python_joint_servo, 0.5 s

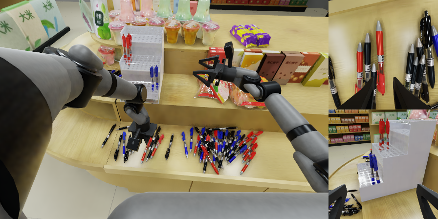R joints -16 29 -10 -95 33 6 -57, 623 -74 325, 38 93 0, 93 -38 -1, 89. L joints -69 12 -107 -49 -59 -48 -11, 452 145 67, -10 2 -99, 28 96 -1, 24. Torso joints 539. Base. Camera 65 59 663, 70 0 -72, 0 -100 0
right.servo_j([-0.272, 0.511, -0.176, -1.656, 0.582, 0.101, -0.989])
right.gripper.move(0.089)
left.servo_j([-1.205, 0.206, -1.875, -0.854, -1.029, -0.846, -0.193])
left.gripper.move(0.024)
torso.move(0.539)
base.move(0.000, 0.000, 0.000)

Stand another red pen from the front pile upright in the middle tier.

left.servo_j([-1.210, 0.206, -1.879, -0.874, -1.018, -0.840, -0.206])
